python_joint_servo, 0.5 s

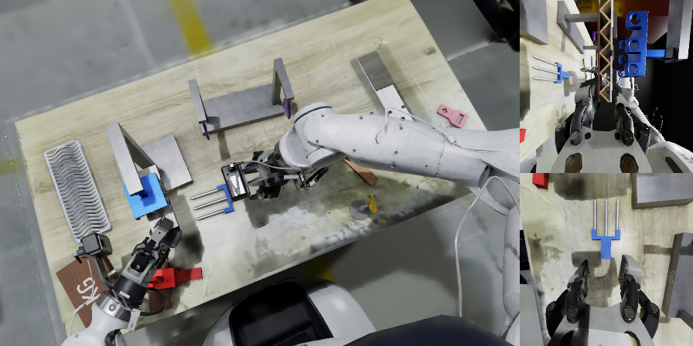R joints -17 -45 -1 -90 -33 -34 34, 413 -76 66, 5 57 -82, 100 -7 2, 54. L joints 102 -76 -88 -108 -12 -5 -46, 378 105 179, 63 -78 -3, 0 -4 100, 20. Camera 219 -15 908, 24 -11 -96, -40 -91 0
right.servo_j([-0.296, -0.793, -0.026, -1.572, -0.581, -0.585, 0.596])
right.gripper.move(0.054)
left.servo_j([1.785, -1.321, -1.540, -1.883, -0.213, -0.086, -0.798])
left.gripper.move(0.020)

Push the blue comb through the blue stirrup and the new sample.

right.servo_j([-0.310, -0.801, -0.007, -1.548, -0.567, -0.600, 0.612])
right.gripper.move(0.053)
left.servo_j([1.785, -1.330, -1.543, -1.882, -0.218, -0.091, -0.793])
left.gripper.move(0.000)
